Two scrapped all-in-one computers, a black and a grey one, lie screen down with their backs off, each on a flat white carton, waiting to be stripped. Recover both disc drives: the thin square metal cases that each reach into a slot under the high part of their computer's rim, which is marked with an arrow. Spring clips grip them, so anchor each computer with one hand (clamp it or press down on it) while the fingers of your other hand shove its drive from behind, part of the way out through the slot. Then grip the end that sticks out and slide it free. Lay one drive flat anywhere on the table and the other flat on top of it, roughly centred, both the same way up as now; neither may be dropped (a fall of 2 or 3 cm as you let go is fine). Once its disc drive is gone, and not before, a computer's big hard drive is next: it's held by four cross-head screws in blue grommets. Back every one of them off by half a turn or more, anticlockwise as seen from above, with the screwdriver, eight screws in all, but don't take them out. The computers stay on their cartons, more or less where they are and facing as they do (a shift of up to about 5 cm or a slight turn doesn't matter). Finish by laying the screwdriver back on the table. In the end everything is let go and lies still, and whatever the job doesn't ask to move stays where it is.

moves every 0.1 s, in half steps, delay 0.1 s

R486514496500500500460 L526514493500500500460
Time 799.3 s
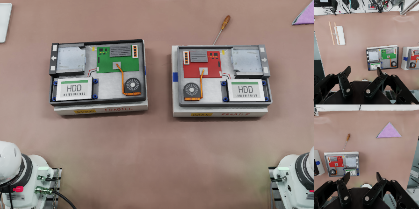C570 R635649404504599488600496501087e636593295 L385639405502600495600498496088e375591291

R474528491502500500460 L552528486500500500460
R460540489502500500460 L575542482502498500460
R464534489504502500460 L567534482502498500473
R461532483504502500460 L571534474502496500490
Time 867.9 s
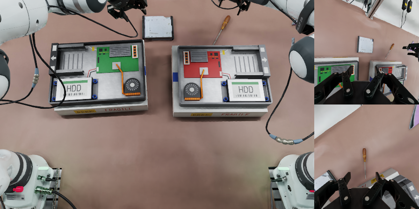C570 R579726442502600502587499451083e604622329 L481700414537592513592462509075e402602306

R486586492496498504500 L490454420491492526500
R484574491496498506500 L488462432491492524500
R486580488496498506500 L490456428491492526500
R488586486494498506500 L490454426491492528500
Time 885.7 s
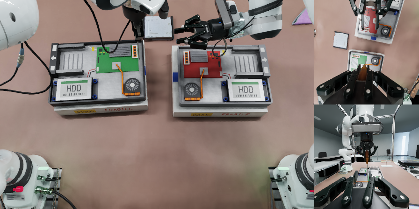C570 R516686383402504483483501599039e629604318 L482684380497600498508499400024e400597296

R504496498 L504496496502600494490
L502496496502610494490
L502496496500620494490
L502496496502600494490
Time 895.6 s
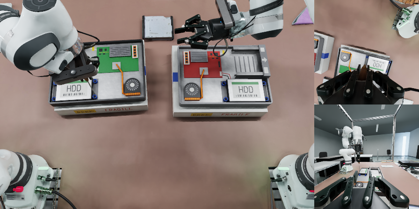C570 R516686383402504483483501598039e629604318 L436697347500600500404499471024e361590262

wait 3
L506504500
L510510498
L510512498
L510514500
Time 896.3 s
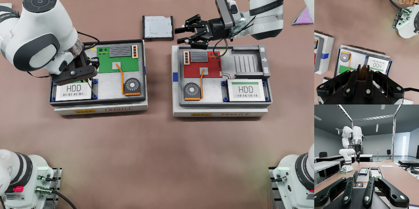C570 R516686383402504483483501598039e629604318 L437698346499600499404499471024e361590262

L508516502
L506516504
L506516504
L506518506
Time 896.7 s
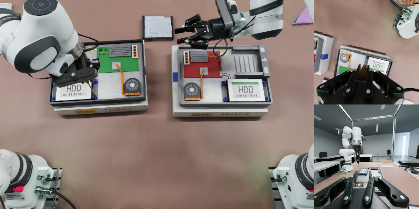C570 R516686383402504483483501598039e629604318 L437699346500600500404500471024e361590262

L506520506
L506518506
L506514506
L508512506
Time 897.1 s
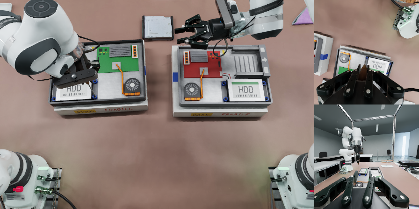C570 R516686383402504483483501598039e629604318 L436700346500600500404500471024e361590262

L508510508
L508510508
L508510508
L508510508
L506508506
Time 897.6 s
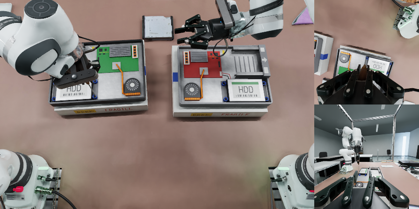C570 R516686383402504483483501598039e629604318 L437701346500600500404500471024e361590262

L506506506
L504502504
L504500502
hold
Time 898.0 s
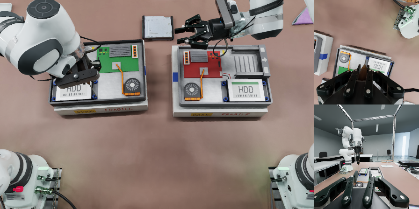C570 R516686383402504483483501598039e629604318 L437702346500600500404500470024e362590263

hold
hold
hold
L496466500
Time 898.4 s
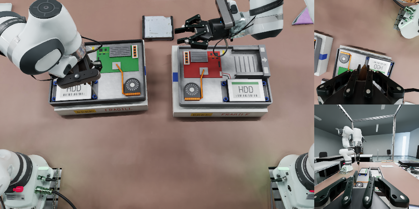C570 R516686383402504483483501598039e629604318 L438702346499600499404499470024e363590264

L496436500
L502434502
L510440502
L506466496
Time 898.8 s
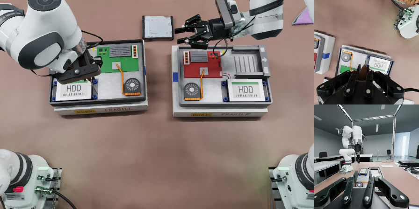C570 R516686383402504483483501598039e629604318 L440696349500600500404499470024e363590264

L498490492
L492504488
L490512488
L490518490
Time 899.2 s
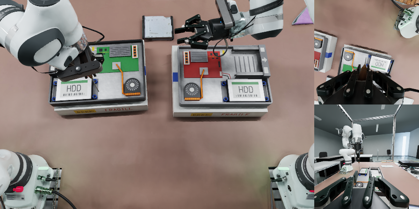C570 R516686383402504483483501598039e629604318 L441695349500600500404500471024e363590264

L492522490
L494518492
L494512494
L496508496
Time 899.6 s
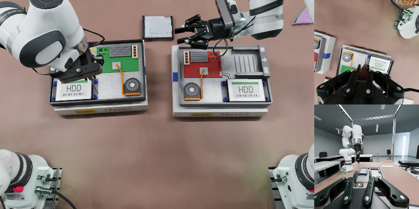C570 R516686383402504483483501598039e629604318 L440697348499600499404498471024e364590264

L496504496
L496504496
L496504496
L496502496
L496500496
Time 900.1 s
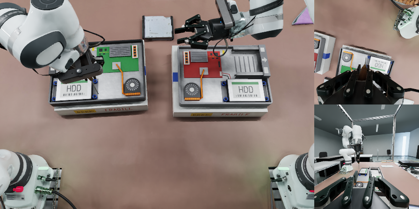C570 R516686383402504483483501598039e629604318 L440698348499600499404499471024e364590265

L496498498
L496496498
L496496498
L496496498
L496496498
L496496498
L496496498
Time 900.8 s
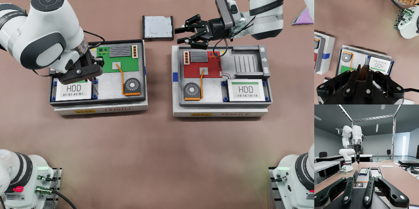C570 R516686383402504483483501598039e629604318 L440698348499600499404499470024e364590264

L496496498
hold
hold
hold
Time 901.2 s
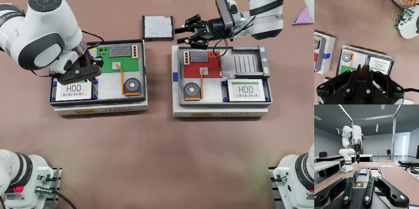C570 R516686383402504483483501598039e629604318 L439697347500600500404500470024e363590264

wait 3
L506506506
L510510508
L512514510
L512518510
L512522510
L512524510
L512524508
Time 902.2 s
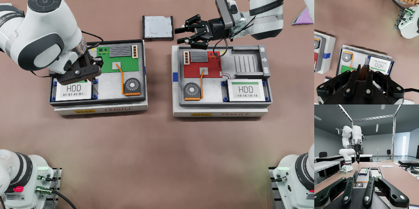C570 R516686383402504483483501598039e629604318 L440698347500600500405500470024e363590264

L510524508
L510526508
L510522508
L510518508
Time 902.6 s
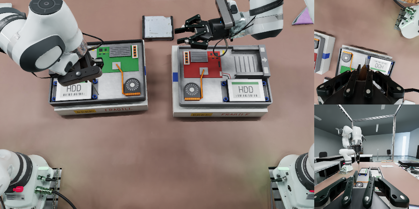C570 R516686383402504483483501598039e629604318 L439700347500600500405500470024e363590264

L510514508
L510512508
L510512508
L510508506
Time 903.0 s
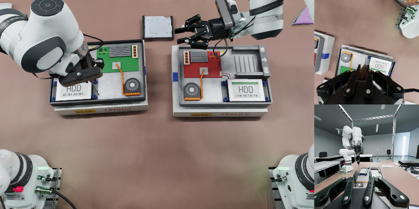C570 R516686383402504483483501598039e629604318 L440701348500600500405500470024e364589265

L508502506
L506498504
L504494502
L502494500
